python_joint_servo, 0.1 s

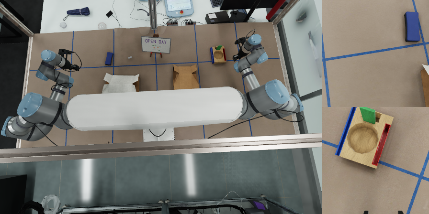R joints 77 -90 98 -82 133 1, 519 -693 190, 4 1 -100, 32 -95 0, 44. L joints -77 -84 -110 -104 -137 -18, 477 639 255, 13 -11 -99, -20 -98 8, 60. Camera -189 -24 1645, 22 0 -98, -6 -100 -1
right.servo_j([1.351, -1.563, 1.702, -1.427, 2.319, 0.015])
right.gripper.move(0.044)
left.servo_j([-1.345, -1.461, -1.923, -1.812, -2.383, -0.316])
left.gripper.move(0.060)

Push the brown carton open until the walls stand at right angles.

right.servo_j([1.217, -1.666, 1.853, -1.321, 2.264, 0.052])
right.gripper.move(0.003)
left.servo_j([-1.191, -1.496, -1.998, -1.957, -2.347, -0.392])
